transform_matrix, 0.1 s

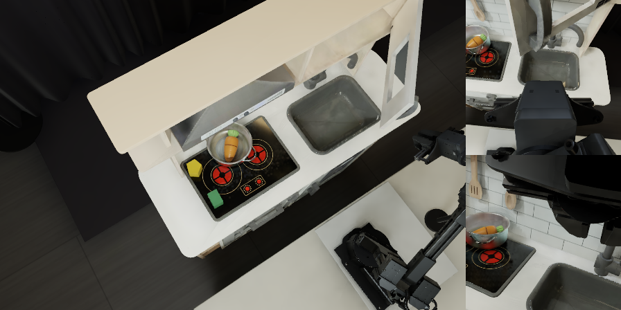R 155 -113 278, 72 -1 -69, 4 -100 6, 8. Camera 169 348 953, 25 -18 -95, -58 -82 1
matrix: 0.691 0.040 0.722 0.155 0.071 -0.997 -0.013 -0.113 0.720 0.060 -0.692 0.278; gripper: 0.008

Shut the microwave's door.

matrix: 0.592 0.039 0.805 0.171 0.035 -0.999 0.022 -0.135 0.805 0.015 -0.593 0.304; gripper: 0.000
